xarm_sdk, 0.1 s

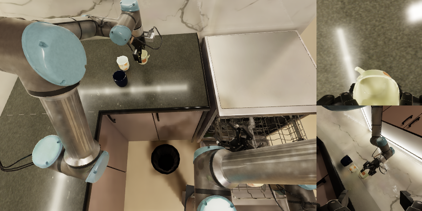R 324 -289 952, 47 87 13, 51 -39 77, 88. L 618 206 939, 0 0 -100, -100 -9 0, 65. Camera 33 -155 1662, 40 21 -89, 33 -94 -7
right.set_servo_cartesian([323.8, -289.4, 952.4, 80.4, -38.9, 157.6])
right.set_gripper_position(850)
left.set_servo_cartesian([617.9, 206.2, 938.9, -179.9, 0.1, -85.0])
left.set_gripper_position(628)

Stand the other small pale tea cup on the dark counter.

right.set_servo_cartesian([300.7, -299.4, 880.1, 94.9, -23.5, 157.1])
right.set_gripper_position(845)
left.set_servo_cartesian([618.0, 206.2, 939.0, -179.9, 0.1, -85.0])
left.set_gripper_position(237)
